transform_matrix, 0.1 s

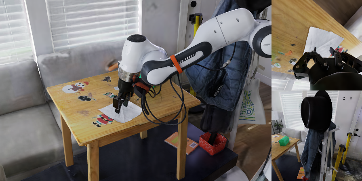R 613 361 26, 22 5 -97, -23 97 0, 60. Camera -124 1045 691, 60 -63 -50, -72 -69 0
matrix: -0.949 -0.227 0.218 0.613 -0.222 0.974 0.049 0.361 -0.224 -0.002 -0.975 0.026; gripper: 0.060

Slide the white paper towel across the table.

matrix: -0.948 -0.228 0.221 0.611 -0.222 0.974 0.050 0.360 -0.227 -0.002 -0.974 0.016
